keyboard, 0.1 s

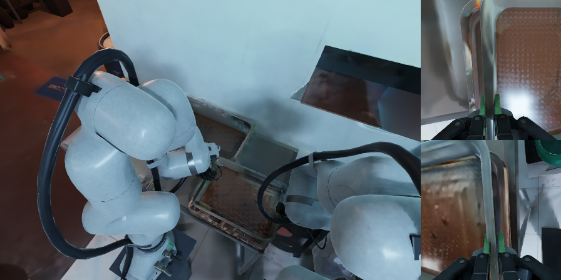R 289 924 314, -25 91 32, 80 38 -46, 12. L -17 930 471, 19 98 -9, 87 -21 -44, 13. Camera 1066, 0 80 60, 100 0 0

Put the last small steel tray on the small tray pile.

R> a2 f2 s1 x12 L> a2 f2 s2 x12
